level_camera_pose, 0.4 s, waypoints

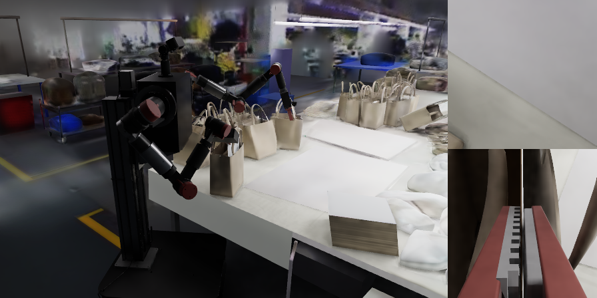R 23 527 1542, 27 56 78, 95 -4 -31, 2. L 388 482 1873, 31 95 -5, -12 -2 -99, 70. Camera 821, 0 34 94, 100 0 0
R506632635527556578595496469002 L597621718531595495488498401070

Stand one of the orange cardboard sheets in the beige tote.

R506644635525556579595501469000 L597621718531595494488498401070
